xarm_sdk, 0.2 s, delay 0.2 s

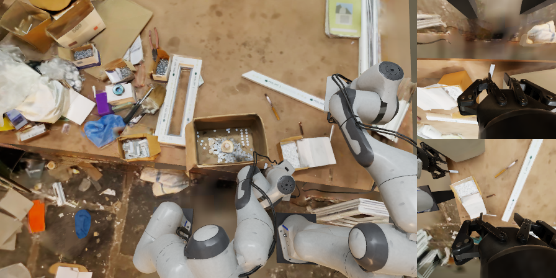R 524 -365 311, 0 0 -100, 99 -15 0, 87. L 278 -143 56, 22 1 -98, 7 100 2, 41. Camera 174 135 1285, 20 1 -98, 4 -100 0
right.set_servo_cartesian([523.5, -365.5, 311.1, -179.7, 0.0, 81.3])
right.set_gripper_position(843)
left.set_servo_cartesian([278.1, -142.8, 55.5, 178.7, 12.6, 176.0])
left.set_gripper_position(400)

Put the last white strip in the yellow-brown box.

right.set_servo_cartesian([523.3, -365.6, 311.2, -179.8, 0.0, 81.2])
right.set_gripper_position(849)
left.set_servo_cartesian([283.4, -155.5, 54.7, 180.2, 13.8, 175.8])
left.set_gripper_position(404)
